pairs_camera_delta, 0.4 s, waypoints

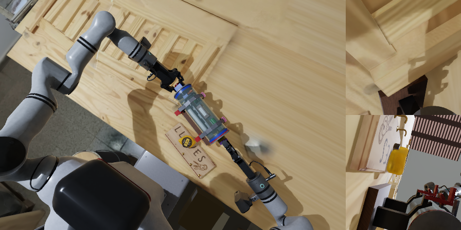R 191 103 627, -59 -78 22, -33 -2 -95, 49. L 23 -110 685, 72 51 48, 69 -62 -37, 32. Camera 763, -10 -20 -97

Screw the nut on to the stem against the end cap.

R: position x=-1 y=+0 z=+0 rotation rx=+1.1 ry=+1.7 rz=-0.5 grip=-42 | L: position x=+0 y=+0 z=+0 grip=-32
